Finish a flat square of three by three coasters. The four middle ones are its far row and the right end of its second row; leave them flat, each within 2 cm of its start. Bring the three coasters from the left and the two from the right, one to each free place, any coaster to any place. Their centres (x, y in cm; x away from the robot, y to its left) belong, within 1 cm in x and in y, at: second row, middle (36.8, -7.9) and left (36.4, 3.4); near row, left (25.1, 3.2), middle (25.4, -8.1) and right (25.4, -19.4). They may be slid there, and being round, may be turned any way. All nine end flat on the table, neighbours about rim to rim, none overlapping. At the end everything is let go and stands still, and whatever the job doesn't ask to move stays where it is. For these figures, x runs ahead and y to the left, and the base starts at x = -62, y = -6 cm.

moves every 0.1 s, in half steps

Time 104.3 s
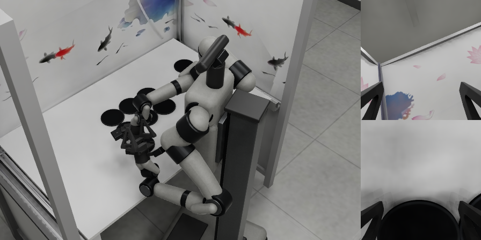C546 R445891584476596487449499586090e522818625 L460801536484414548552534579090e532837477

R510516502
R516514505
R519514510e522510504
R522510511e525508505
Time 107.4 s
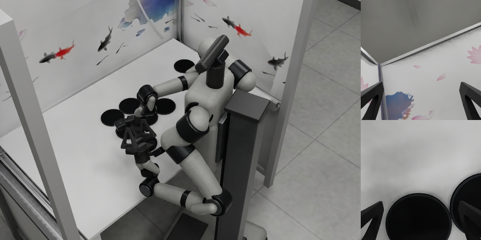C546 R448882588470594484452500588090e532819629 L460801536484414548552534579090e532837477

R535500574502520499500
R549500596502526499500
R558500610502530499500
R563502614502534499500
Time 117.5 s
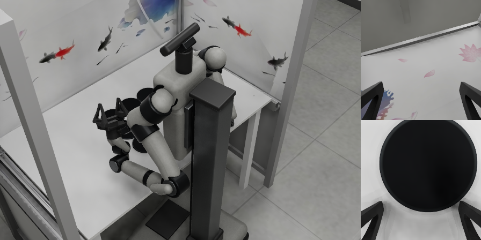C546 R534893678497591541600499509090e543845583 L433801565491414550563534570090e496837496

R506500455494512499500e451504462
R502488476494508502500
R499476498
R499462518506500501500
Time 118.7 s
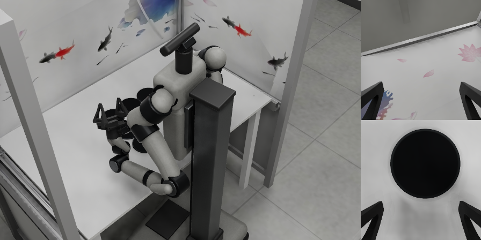C546 R533883677497588547600501505090e538845578 L433801566492414550563535569090e495837496

R503500498
R504500499
hold
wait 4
R500500510500494500500
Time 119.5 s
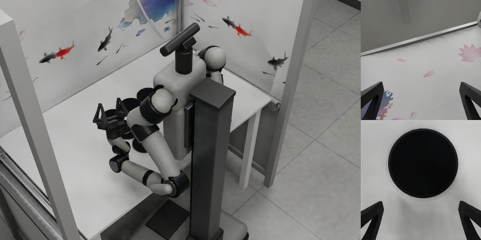C546 R534882677498588548600499505090e540845579 L433801566492414550563534569090e495837496

R500500523498488501500
R499502538497478502500
R498500551497474502500
R495496566497466500500e571482582
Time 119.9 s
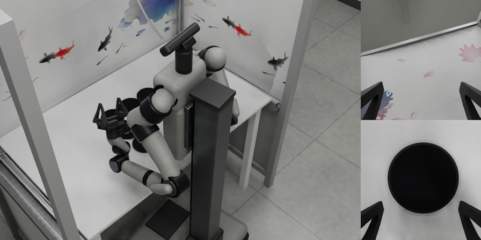C546 R534883684491589545598500520090e550842588 L433801566492414550563534569090e495837496

R493494578494460499500
R496492585495458496500
R494490589495458496500
R487494570489470496500
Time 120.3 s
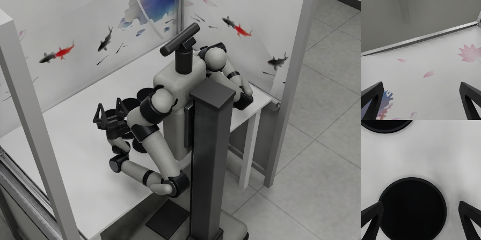C546 R535882700483591537589499545090e564835606 L433801566492414550563534569090e495837496

R480502550484484492500
R477506512486502495500
R485510484492516499500
R491510474496518501500
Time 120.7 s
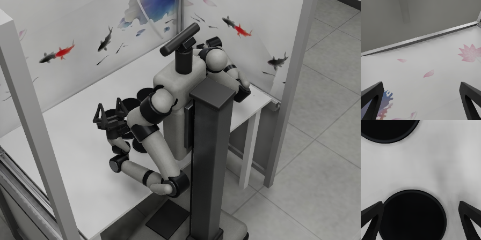C546 R532884702486594531590499543090e562834615 L433801566492414550563534569090e495837496

R492512476496512501500
R493502490e492506496
R494498499e501498502
R494500499
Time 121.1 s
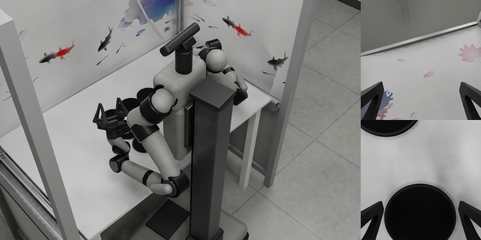C546 R531885700487594531592500540090e559836613 L433801566492414550563534569090e495837496

hold
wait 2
R494512509
R487520520
R490514520
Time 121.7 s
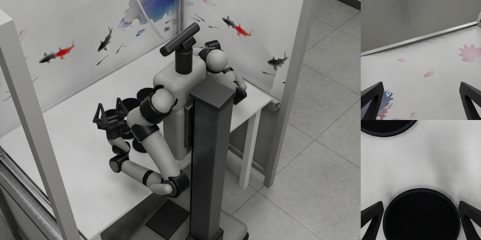C546 R530888701487595529592501539090e558836614 L433801566492414550563534569090e495837496

R494508519
R496514515
R494514509
R498510507
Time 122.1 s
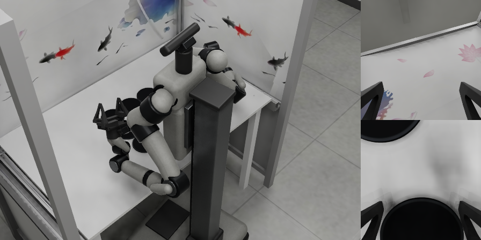C546 R529891703487595530592501539090e557836616 L433801566492414550563534569090e495837496

R500510507
R500510503
R500508503
R500506503
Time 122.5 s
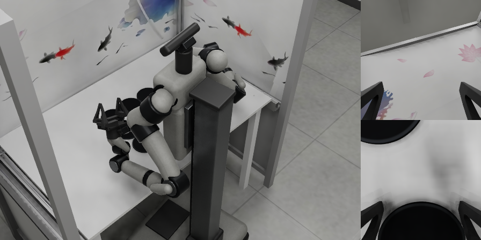C546 R529892703487594530592500539090e557836616 L433801566492414550563534569090e495837496

R501508502
R500506500
R503506498
R502506496
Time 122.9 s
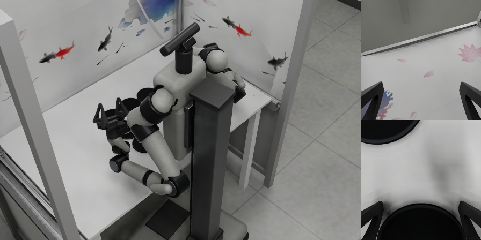C546 R529893703487594531592500539090e557836616 L433801566492414550563534569090e495837496

R502506496
R502506496
R503504498
R503504498
R502504496
R502506496
R502504496
R503504498
R503504498
R502504496
R502504496
R502504496
R503504498
R503496498
R502488496
R503488498
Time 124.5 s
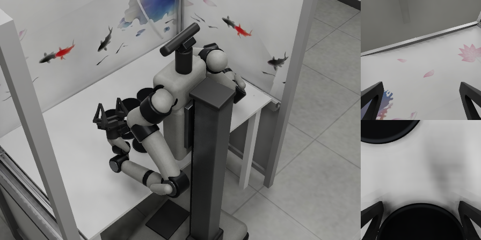C546 R529893703487594531592500540090e558836616 L433801566492414550563534569090e495837496

R500492497
R498492501
R498492501
R498492501
R498492501
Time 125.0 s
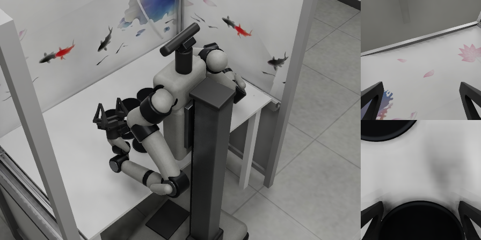C546 R529893703487594530592500539090e558836616 L433801566492414550563534569090e495837496

R498494501
R498496501
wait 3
R500506497
R499512496
R503514490
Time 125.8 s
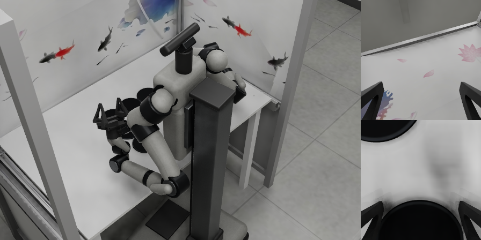C546 R529892703488594531592499539090e558836615 L433801566492414550563534569090e495837496

R508516484
R509516476504508502500
R510516470505514504500
R510518463504518502500
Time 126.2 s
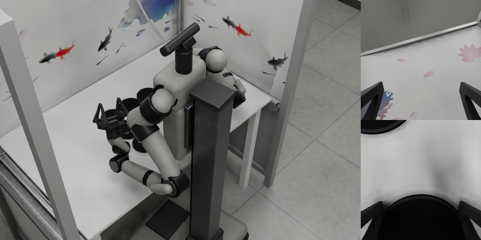C546 R530893700487593535594500534090e556839609 L433801566492414550563534569090e495837496

R512518459503518500500
R510518457501516502500
R512518456500514503500
R512516456498512501500
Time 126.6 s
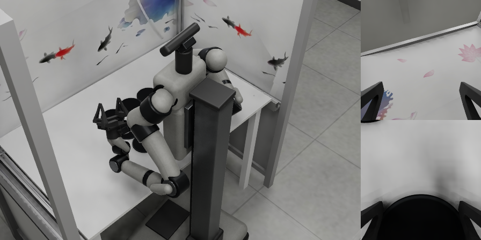C546 R531893694489591540597500526090e552842600 L433801566492414550563534569090e495837496

R511516454497512500500e467516452
R509516456496510498500e464514455
R505516454494510499500
R504516452493508500500
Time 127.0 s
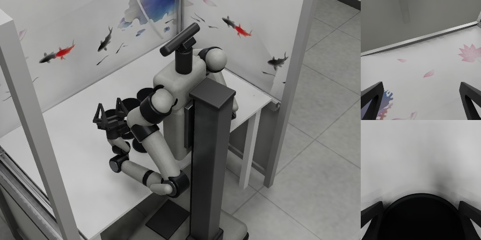C546 R531893689492591542598499520090e547844593 L433801566492414550563534569090e495837496

R507516452493508500500
R512518453494508499500
R512518453494508499500
R512516453493510498500
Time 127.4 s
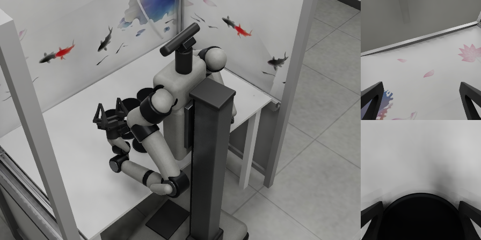C546 R532892683494591542599500515090e544845587 L433801566492414550563534569090e495837496

R511516454493510498500e472502463
R511516454493510500500
R508516454493510500500
R508512454493510500500
